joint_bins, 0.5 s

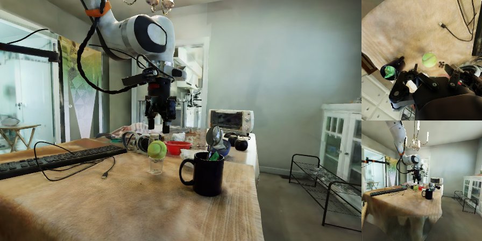R joints 6 13 8 -123 -3 136 18, 547 131 144, -1 0 -100, 4 100 0, 88. Camera 244 -309 233, 67 74 -9, 74 -67 4

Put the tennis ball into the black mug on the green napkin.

128 140 128 127 125 142 131 253
